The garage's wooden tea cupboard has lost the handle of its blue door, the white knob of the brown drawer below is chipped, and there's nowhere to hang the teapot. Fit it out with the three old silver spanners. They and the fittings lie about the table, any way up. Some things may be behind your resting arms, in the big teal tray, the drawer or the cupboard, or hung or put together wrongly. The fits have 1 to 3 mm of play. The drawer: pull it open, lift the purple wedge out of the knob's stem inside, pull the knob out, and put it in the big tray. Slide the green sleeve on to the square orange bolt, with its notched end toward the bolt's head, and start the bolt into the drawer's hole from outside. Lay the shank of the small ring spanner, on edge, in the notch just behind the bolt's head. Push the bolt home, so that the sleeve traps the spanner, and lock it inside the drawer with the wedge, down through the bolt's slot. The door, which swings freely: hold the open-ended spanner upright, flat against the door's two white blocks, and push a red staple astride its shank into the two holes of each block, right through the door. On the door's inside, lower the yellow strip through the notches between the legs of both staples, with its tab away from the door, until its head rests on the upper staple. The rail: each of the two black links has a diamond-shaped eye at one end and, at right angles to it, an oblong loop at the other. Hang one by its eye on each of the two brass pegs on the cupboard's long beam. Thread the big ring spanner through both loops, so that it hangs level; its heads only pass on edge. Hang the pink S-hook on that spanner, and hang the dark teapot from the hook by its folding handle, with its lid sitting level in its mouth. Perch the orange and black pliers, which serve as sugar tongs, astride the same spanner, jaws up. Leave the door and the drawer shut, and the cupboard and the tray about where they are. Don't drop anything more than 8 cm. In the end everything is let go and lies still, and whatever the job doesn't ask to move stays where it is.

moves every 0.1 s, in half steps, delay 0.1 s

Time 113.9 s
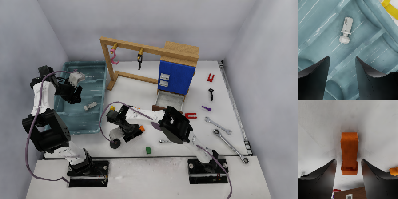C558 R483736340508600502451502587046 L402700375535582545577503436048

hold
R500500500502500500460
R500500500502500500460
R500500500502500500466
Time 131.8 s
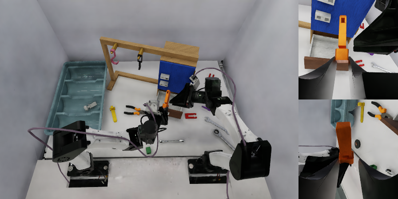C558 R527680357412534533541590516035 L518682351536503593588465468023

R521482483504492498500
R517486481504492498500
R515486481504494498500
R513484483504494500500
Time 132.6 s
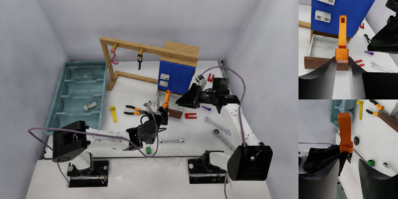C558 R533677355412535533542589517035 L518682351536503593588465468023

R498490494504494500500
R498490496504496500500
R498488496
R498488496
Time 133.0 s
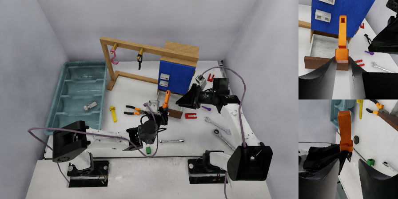C558 R533677354412535532542589517035 L518682351536503593588465468023

R498488496
R498490496
R498488496
R498490496
R498490496
R498492496
R498492496
R498492496
R498492496
R498492496
R498492498
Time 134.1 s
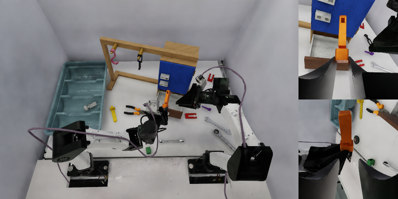C558 R533677354412535532542589517035 L518682351536503593588465468023

R500494498
hold
hold
hold
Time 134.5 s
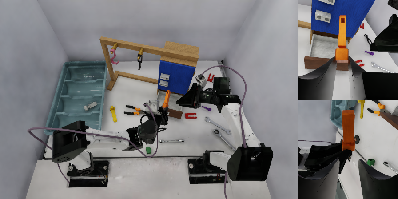C558 R533676354412535532542589519035 L518682351536503593588465468023

hold
hold
R516496497507504488500
R532494493515510475500
R546490490522516465500
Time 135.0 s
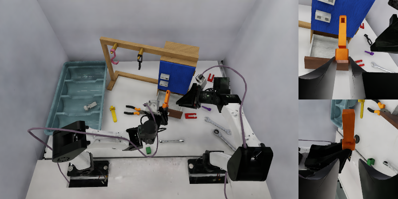C558 R534675353412535532542588520035 L518682351536503593588465468023

R555496487524520457500
R560506489522522453500
R564512491520524451500
R566516493518526451500
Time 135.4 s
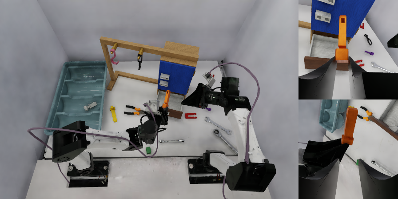C558 R540670351421542544557576530035 L518682351536503593588465468023

R568516493518526451500
R568512495520526449500
R570510497520526449500
R572508497520528449500
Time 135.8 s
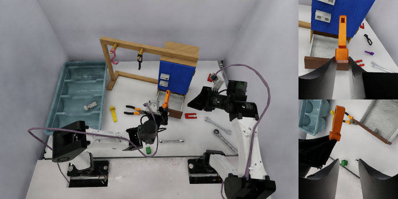C558 R547669348435551556574559533035 L518682351536503593588465468023

R574506499520528451500
R576504498522528451500
R576502500522528451500
R574502503520528453500
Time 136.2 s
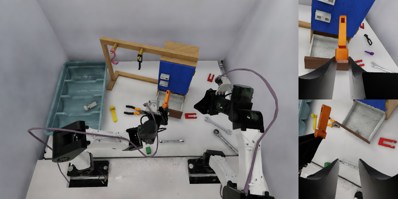C558 R555668345451554568587538532035 L518682351536503593588465468023

R568502503518526457500
R562502505514524463500
R549506510509520474500
R543508512507518478500
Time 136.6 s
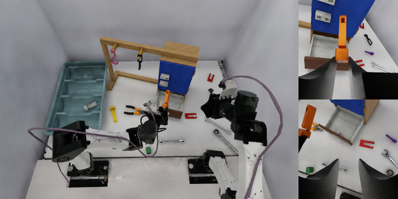C558 R562666343466552578594519528035 L518682351536503593588465468023

R541508510505518480500
R539506510507518480500
R538506508507516480500
R537506510507516480500
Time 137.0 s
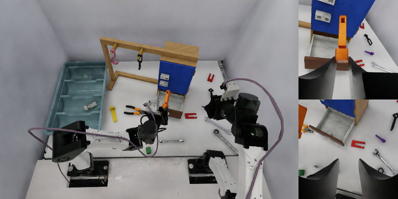C558 R565665343474551582597510524035 L518682351536503593588465468023

R535508512505514482500
R529512515503512486500
R523512515502510490500
R519514517500510492500
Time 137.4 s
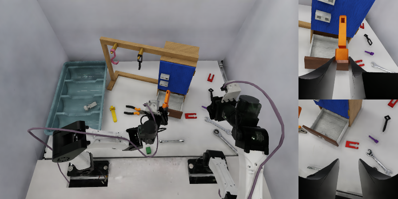C558 R567664342479550584597504522035 L518682351536503593588465468023

R517514517500510494500
R517514517500510494500
R517514517500510496500
R515514517500510496500
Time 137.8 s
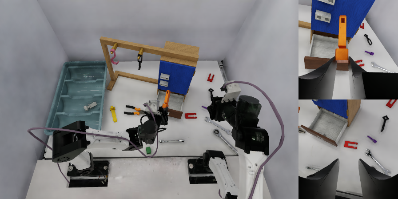C558 R568664342480550584598502522035 L518682351536503593588465468023

R515514517500508496500
R515514517498508496500
R515516517498508498500
R515514517498510496500
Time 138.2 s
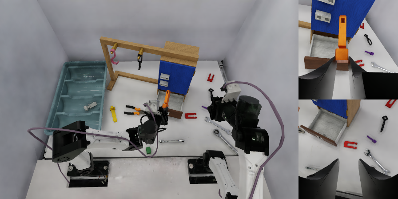C558 R568664342480550585598502522035 L518682351536503593588465468023

R515514517498510496500
R515516517498508496500
R515514517498508498500
R515514517498508498500
R515514517498508498500
R513514517498508498500
R513514517498508498500
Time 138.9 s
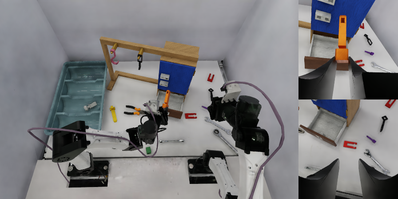C558 R568664342480550585598502522035 L518682351536503593588465468023

R513514517498508498500
R513514517498508498500
R513514517498508498500
R513514517498508498500
R513512517500508498500
R513512517500508498500
R513512515500508498500
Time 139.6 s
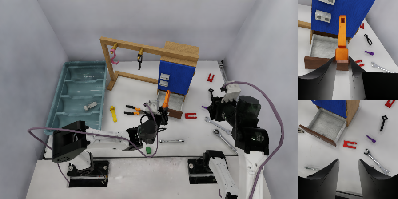C558 R568664342481550584598502522035 L518682351536503593588465468023

R513510515500508498500
R511508516500508498500
R511508516500508498500
R511508516500508498500
R511508514500506500500
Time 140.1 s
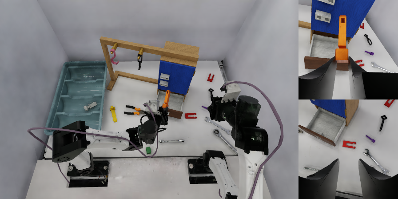C558 R568664342481550585598501521035 L518682351536503593588465468023

R509508514
R509508514
R507508514
R507508514
R484524505492504498500 L472510505500502510490
R462540494486504499500 L444520511499506520490
R443554485480504497500 L419528516499508530490
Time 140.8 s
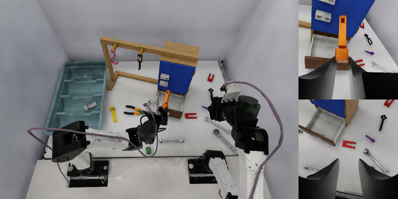C558 R567665342480551584597501523035 L517683351536503593588466467023

R469548489484516499500 L437518513499508528490
R484550491482530497505 L442522509499512530490
R486554493480534495505 L444534507500514536490
R463564486476526493500 L426550509498516544490
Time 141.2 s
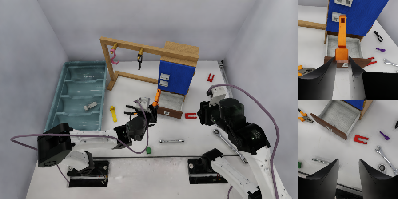C558 R556670338474557578595502531038 L505684354537507593590474466023

R476558491480526493500 L440538507500512536490
R480558493482530491500 L444532507500514536490
R476554491484530491500 L444534505498516536490
R459558484482524491500 L426544509498516542490
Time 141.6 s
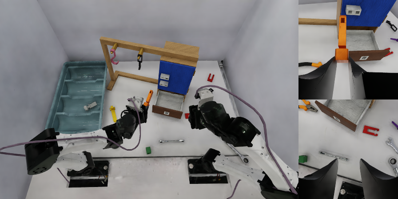C558 R548676334475566571595504530040 L494687356540513591592487462023

R471550489486522491500 L440536507498514534490
R472548491488522493506 L444536505498516536490
R467546487490522492506 L444540505498518538490
R453552480488516493505 L428546507496518542490
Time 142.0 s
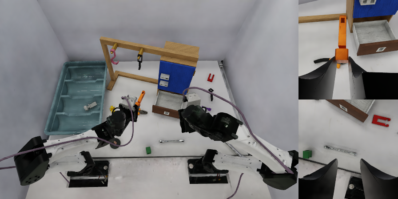C558 R539683331479574564596503528043 L483691358541519589591499459023

R467544487490516492500 L442538505498514534490
R465546490490516490500 L446536504498516534490
R459542488490516492500 L446538504498520536490
R445544479488512495500 L428544509496520542490
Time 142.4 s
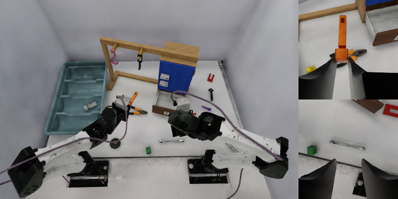C558 R531690327483580557597502526046 L471695360541526588589511455023

R455536486492510496500 L444536505498516534490
R447532484490510500505 L478524497497518524490
R439526483490510504505 L506520492497516514490
R423536476486508503500 L512514493498512510490
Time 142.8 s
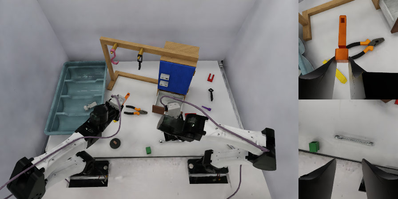C558 R525697323488585551597499525049 L462698362540532586585521452023

R439530483490506500500 L510508498500508506490
R439530481490506502500 L508506500500506506490
R435528481488506503500 L506506500500506504490
R421536474486506503500 L506506500500504504490
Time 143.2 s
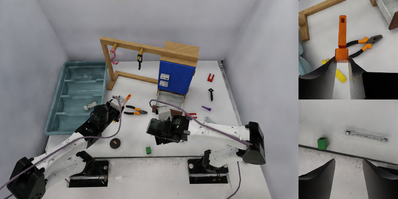C558 R516703319490589544597499525050 L462699361542533585584523450023

R439532481488506501500 L506506500
R445534481490506500506 L506506500
R451526482490506502506 L504506500
R447526482492506502500 L504506500
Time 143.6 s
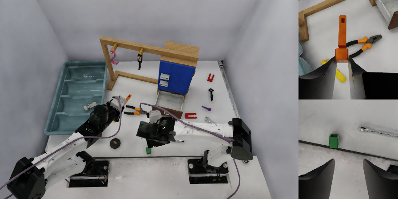C558 R507708316491593536597500525054 L462699361542534584583523449023

R451528484492504500500 L504506502
R465522490496506500500 L506506500
R478520497 L506504500
R486520501 L504504502
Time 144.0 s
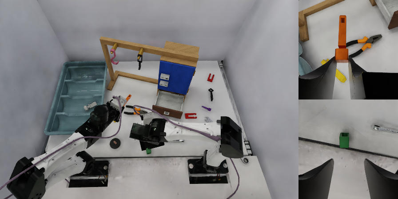C558 R501712313491595531597502525056 L462699361542534584583523449023

R490522502502504500500 L504504502
R494528502 L504504502
R500534504502504494500 L506504500
R504536504502504494500 L504504502
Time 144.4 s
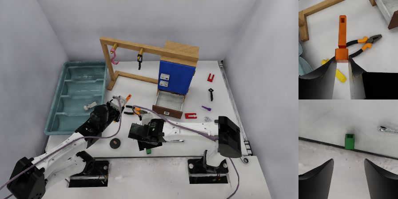C558 R498713313488595530597505524056 L462699361542534584583523449023

R508538504504504492500 L504504502
R512534503504504492500 L504504502
R514530505504504492500 L506504500
R514524505504504492500 L506504500
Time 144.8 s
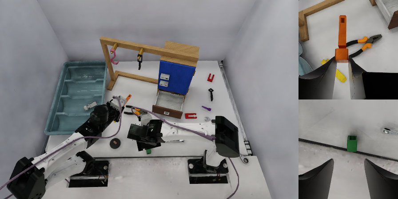C558 R497716313487595530597505525056 L462699361542534584583523449023

R516522503504504492500 L504504502
R516522503504504492500 L504504502
R518522503504504492500 L504504502
R518522503504504490500 L506504500
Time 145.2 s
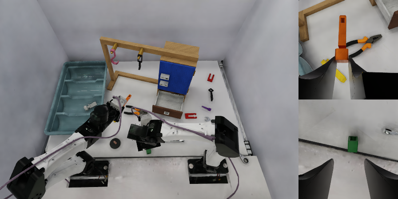C558 R496716314487595530597506525056 L462699361542534584583523449023

R518522503504504490500 L504504502
R518520503504504490500 L504504502
R518520503504504490500 L504504502
R518520503504504490500 L506504500
R518520503504504490500 L504504502
R518520503504504490500 L504504502
R518518503504504492500 L502504502
R516512503504504494500 L504504502
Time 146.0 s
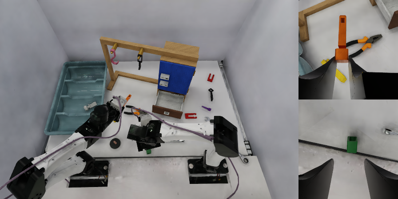C558 R497717313489595529597504524056 L462699361542534584583523449023

R510504506504504496500 L502504502
R504500506506504498500 L504504502
R504500506506502498500 L504504502
R504500506 L504504502
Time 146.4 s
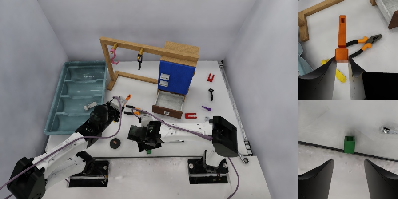C558 R498719313490595529597503523056 L462699361542534584583523449023

R504498506 L502504502
R504500506 L502504502
R504500506 L502504502
R504500506 L502504502
R504500506 L502504502
R504500506 L502504502
R504500506 L502504502
R504500506 L502502502
R504500504
R504500502 L502496502
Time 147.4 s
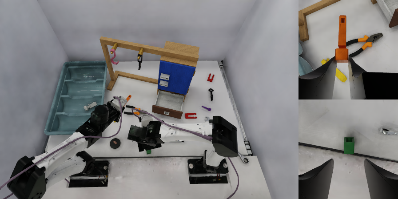C558 R498718314491595531597502523056 L462700361542535584583524449023

R502514504500502498491 L502496502
R500526504500504498491 L502496502
R498534504500504498493 L502496502
R494532506 L502496502
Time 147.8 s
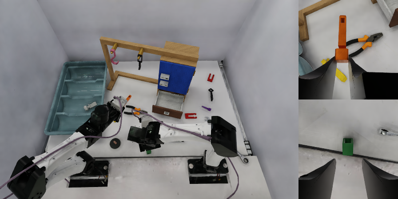C558 R499721314493595531597500523048 L462700361542535584583524449023

R490524508 L502496502
R488518509502504506500 L502496502
R490516508502504506500 L502496502
R492518508500504504500 L502496502
